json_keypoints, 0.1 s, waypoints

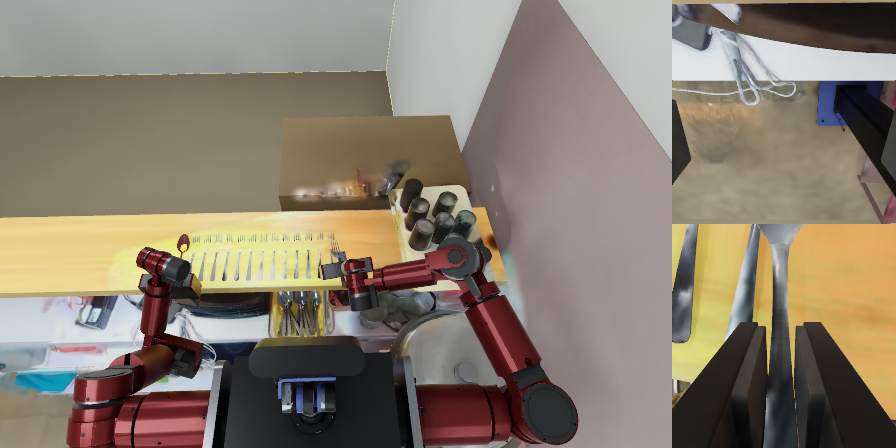R 456 -70 288, 41 9 -91, 17 -98 -2, 11. L 378 434 259, -1 1 -100, -1 -100 -1, 78. Camera -86 -35 1380, 55 -2 -83, -3 -100 0
{"right": {"points": [406.7, -81.0, 396.4, 453.6, -54.6, 288.0, 458.9, -84.9, 287.3]}, "left": {"points": [378.7, 433.8, 378.8, 377.3, 385.5, 258.5, 378.0, 483.3, 259.0]}}

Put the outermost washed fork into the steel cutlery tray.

{"right": {"points": [374.7, -83.0, 401.5, 417.6, -52.8, 292.9, 425.1, -76.4, 292.0]}, "left": {"points": [378.7, 433.8, 378.8, 377.3, 385.5, 258.5, 378.0, 483.2, 259.0]}}
